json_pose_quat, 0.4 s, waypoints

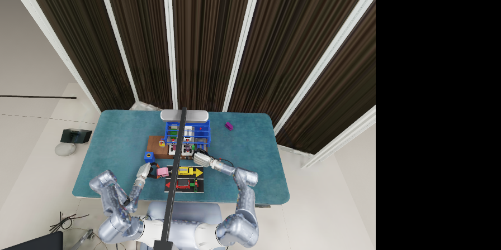R 492 -89 118, 70 2 -71, -2 100 0, 40, tips -23 94 112, -39 127 134, -34 77 77, -48 82 64, -65 80 58. L 364 177 57, 18 -79 -59, 98 21 0, 54, tips -4 91 125, 11 134 149, 13 82 72, 32 78 72, 49 80 66. Camera -93 -35 1273, 56 3 -82, 5 -100 0
{"right": {"position": [0.492, -0.089, 0.118], "rotation": [0.379, -0.010, 0.925, 0.005], "gripper": 0.040, "thumb": [-0.023, 0.094, 0.112], "index": [-0.039, 0.127, 0.134], "middle": [-0.034, 0.077, 0.077], "ring": [-0.048, 0.082, 0.064], "little": [-0.065, 0.080, 0.058]}, "left": {"position": [0.364, 0.177, 0.057], "rotation": [0.356, 0.559, 0.693, -0.284], "gripper": 0.054, "thumb": [-0.004, 0.091, 0.125], "index": [0.011, 0.134, 0.149], "middle": [0.013, 0.082, 0.072], "ring": [0.032, 0.078, 0.072], "little": [0.049, 0.080, 0.066]}}

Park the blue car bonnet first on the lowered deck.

{"right": {"position": [0.517, -0.090, 0.114], "rotation": [0.382, -0.008, 0.924, 0.002], "gripper": 0.025}, "left": {"position": [0.364, 0.176, 0.057], "gripper": 0.061, "thumb": [-0.004, 0.092, 0.125], "index": [0.011, 0.133, 0.148]}}
